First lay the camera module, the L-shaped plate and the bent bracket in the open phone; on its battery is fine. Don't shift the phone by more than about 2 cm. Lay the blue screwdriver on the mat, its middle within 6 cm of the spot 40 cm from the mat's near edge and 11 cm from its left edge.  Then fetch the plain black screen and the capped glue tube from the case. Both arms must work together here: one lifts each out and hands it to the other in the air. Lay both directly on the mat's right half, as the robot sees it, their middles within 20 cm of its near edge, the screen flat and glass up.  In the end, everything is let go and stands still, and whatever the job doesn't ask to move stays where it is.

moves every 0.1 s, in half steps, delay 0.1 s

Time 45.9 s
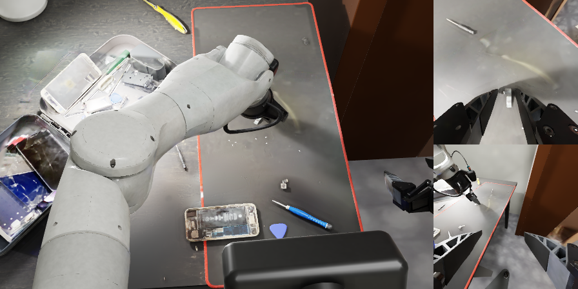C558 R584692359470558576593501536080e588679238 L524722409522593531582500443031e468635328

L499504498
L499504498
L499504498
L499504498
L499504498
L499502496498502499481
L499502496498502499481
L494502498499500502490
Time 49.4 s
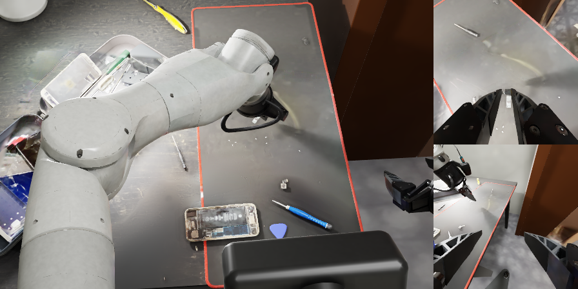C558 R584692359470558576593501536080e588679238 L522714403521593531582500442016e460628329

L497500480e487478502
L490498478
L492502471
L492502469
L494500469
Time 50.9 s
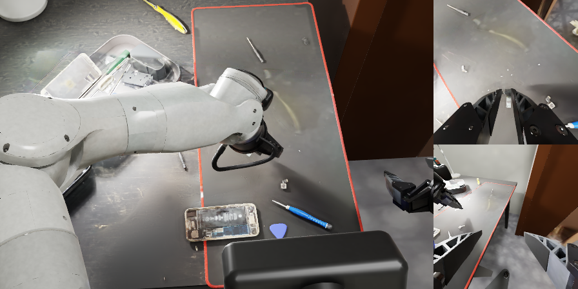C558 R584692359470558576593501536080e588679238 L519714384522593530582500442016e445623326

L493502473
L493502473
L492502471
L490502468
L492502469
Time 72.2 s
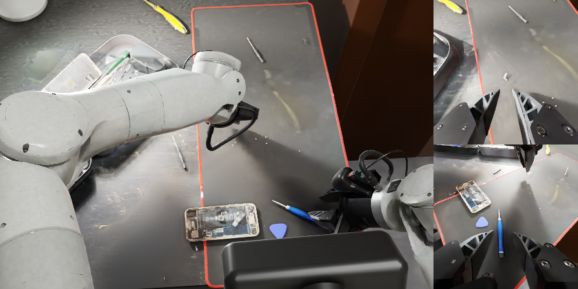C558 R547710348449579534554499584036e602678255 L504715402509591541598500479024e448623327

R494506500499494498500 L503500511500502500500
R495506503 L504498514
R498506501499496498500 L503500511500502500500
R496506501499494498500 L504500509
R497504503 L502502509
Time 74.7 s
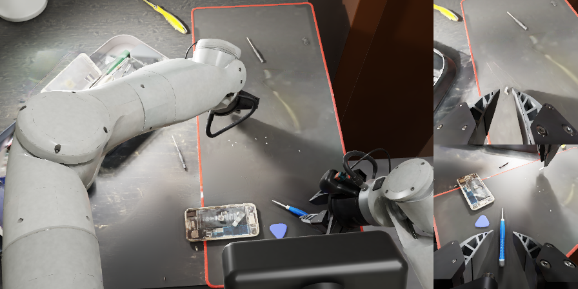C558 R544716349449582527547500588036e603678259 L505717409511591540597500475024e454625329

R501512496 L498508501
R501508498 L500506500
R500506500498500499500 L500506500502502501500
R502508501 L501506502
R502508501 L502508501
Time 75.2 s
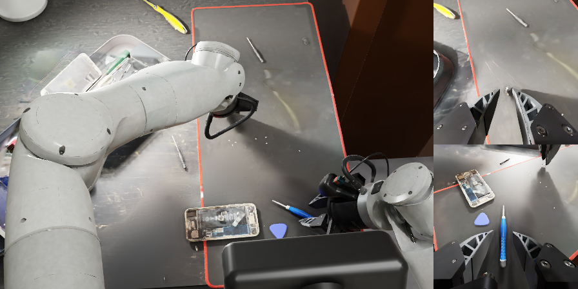C558 R544719348449582527547500588036e602678258 L504719409511591540597500474024e455626329

R500508500 L500508500
R500510500 L500508500
R500510500 L499506502
R500508500 L499506502
R499508498 L499508502
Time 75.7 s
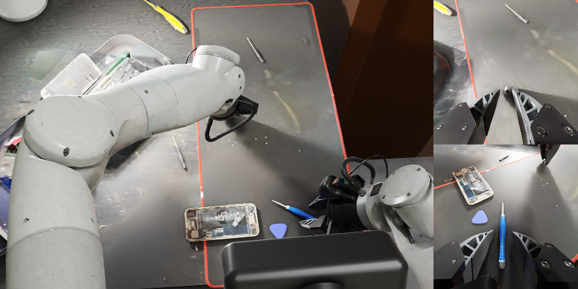C558 R544721349449582527547500588036e602679258 L504721409511591540597500474024e455627329

R499510498 L500508500
R500510500 L500508500
R500506500 L500506500
R502506499e490504497 L501506498
R502506499e490504497 L499506498
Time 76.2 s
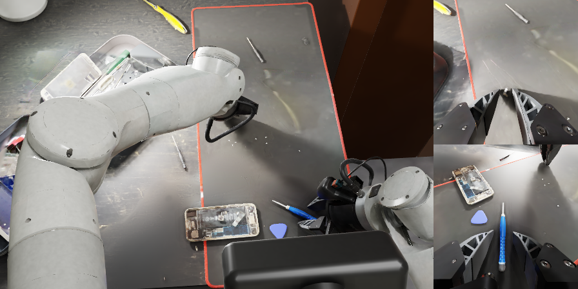C558 R544722349449582527546500589036e601679258 L505722410511591541597500475024e456628329

R502506499 L499506498
R503506497 L499506496
R503506497 L499506496
R503506497 L499506496
R503506497 L499506496
R503504497499500498471 L497504495498502499483
R503502497499500498471 L498504493498502499483
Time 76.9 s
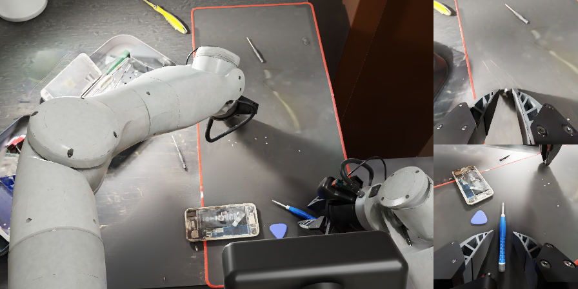C558 R544722349449581527546500589029e600679258 L505722410512590541597499474020e456628329

R504502499499500498485 L493502496499500502491
R504502501 L492502498
R504494501 L494494498
R504486499 L494488498
R502468501 L496468499
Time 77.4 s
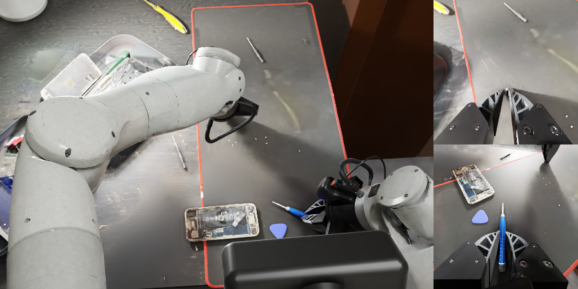C558 R544721348449582526546500589009e601679258 L505721409511591540596500474009e455627329

R501454502 L499454502
R503466505 L501464504
R503486505 L501486502
hold
hold
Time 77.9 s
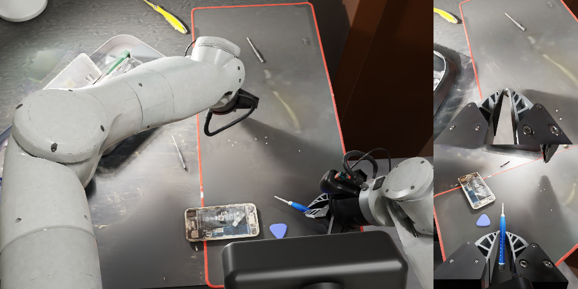C558 R544715348450582526546500589009e603679261 L505715409511591540596500474009e452624328

hold
R497498512 L499498489
R491498523 L495498480
R490500528 L496496476
R491498531 L497496474
R494498521 L499496483
R494498521 L498498485
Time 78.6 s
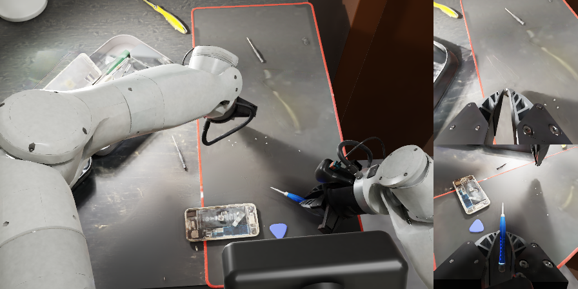C558 R542715354450582526546500589009e602679266 L504715403511591540596500474009e448623327

R491500524 L497496482
R489498530 L496498478
R489498530 L496498476
R489498530 L496498476
R489498530 L496500476
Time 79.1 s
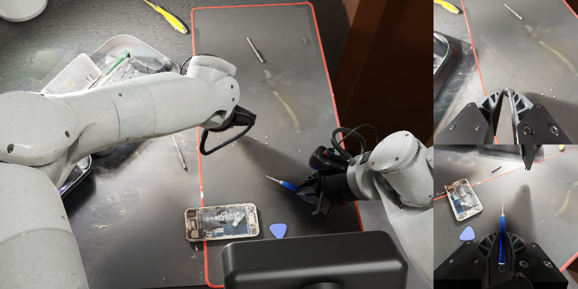C558 R540715360450582526546500589009e600680273 L503715398511591540596500474009e444622326

R491498531 L495500476
R492498527 L494500477
R490498526 L494498477
R488498528 L495498476
R489498530 L495500474
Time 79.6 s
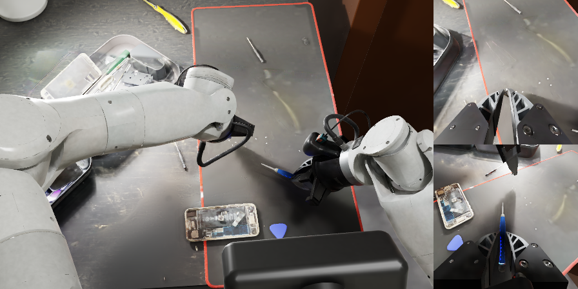C558 R538715367450582526546500589009e598680280 L502715392511591541596500474009e439621324

R489498530 L495500474
R489498530 L495500474
R487498530e496494528 L495500474
R489498530e496494528 L495500474e481508488
R494498529 L495500476e481508488
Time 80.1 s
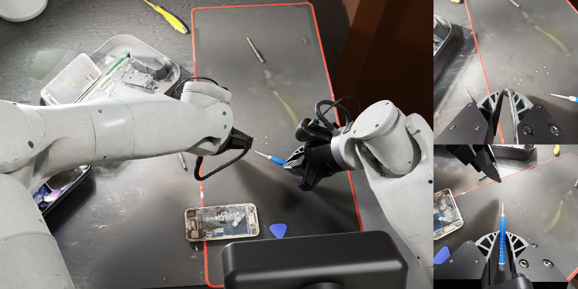C558 R535715374450582526546500589009e595679286 L500715385511591541597500474009e435621322

R492498529 L496500476
R487498530 L496498476
R487498530 L495500476
R489496530 L495500474
R489496530 L495500476
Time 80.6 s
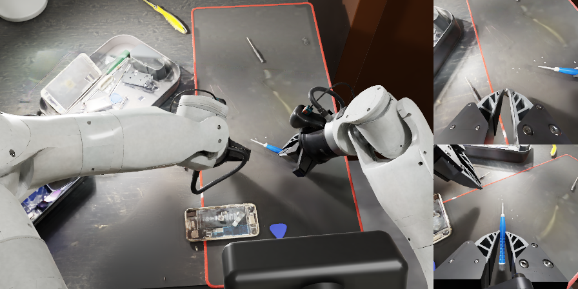C558 R534715380450582526547500589009e593678292 L500715379511591540597500474009e432621320

R489498530 L495498476
R487498530 L493498475
R488498528 L495500476
R489496530 L494500477
R489498530 L494500477
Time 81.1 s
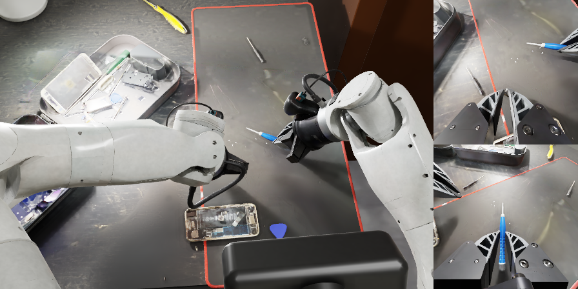C558 R531715388450582526546500589009e589676299 L499715372511591540596500474009e428621317

R487498530 L494500477
R487498530 L496500478
R487496530 L494500477
R487496530 L494498477
R487498530 L495498476
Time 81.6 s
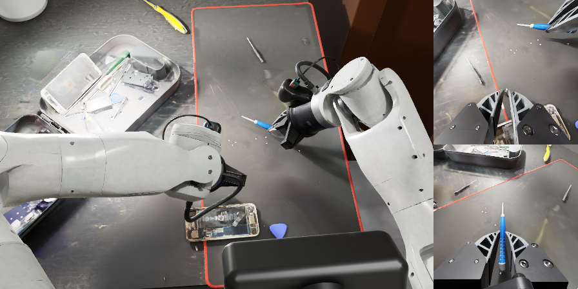C558 R529715395450582526547500588009e585674305 L497715366511591540597500474009e426621315

R490498528 L496500478
R488496528 L495500480
R488496528 L494500477
R487498530 L495500476
R487498530 L495500476
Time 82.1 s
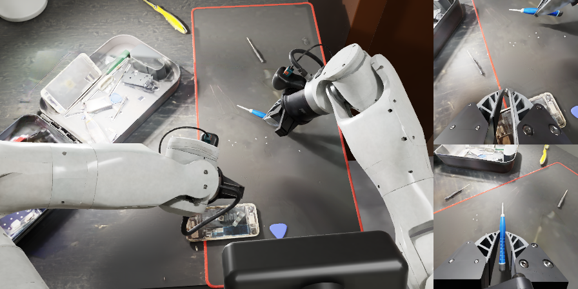C558 R527714401450582526547500588009e582671310 L497714361511591540597500474009e423621314

R487496530 L495500476
R487496530 L495502476e487510486
R490498520 L497502482e491510489
R490500520 L499502483
R490502522 L498500485
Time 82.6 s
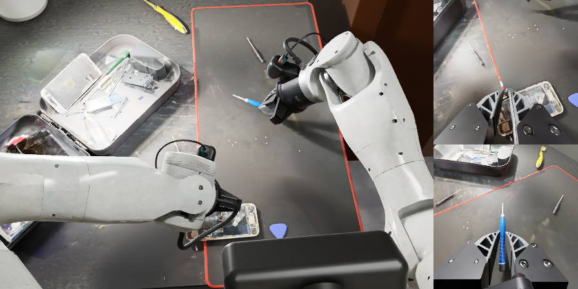C558 R525715408450582526547500588009e577667316 L495714355511591540596500474009e421622311

R490500522 L497502482
R490500520 L497502482
R491500518 L497502482
R491500516 L496502484
R492504512 L496506486
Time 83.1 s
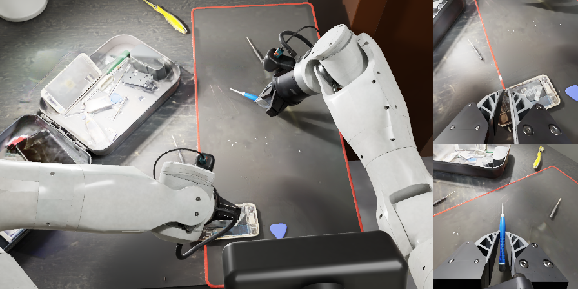C558 R523715413450582526547500588009e574664320 L495715351511591541596500474009e420623310

R493508509 L497506489
R494510507 L497506489
R494508507 L498506491
R494506507 L498506491
R495506505 L498506493
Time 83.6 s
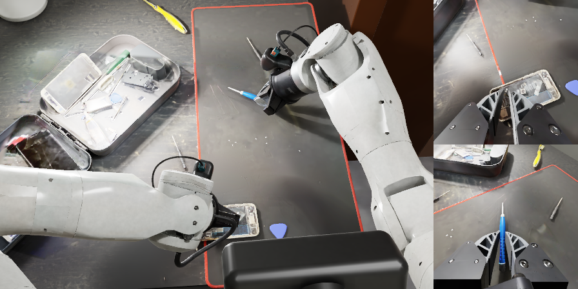C558 R522718415450582526547500589009e572662321 L495716349511591541596500474009e419623309

R496506505 L496506493
R496506505 L496504493
R495506503 L499506496
R496508501 L499508498
R496510499 L499510498
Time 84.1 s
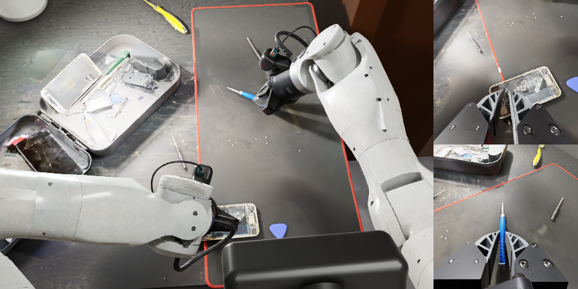C558 R522719416450582526546500589009e571661322 L494717347511591541596500474009e419624309

R498510499 L501510498
R496510501 L501510498
R496510501 L501510498
R496504501 L500508500
L500504500
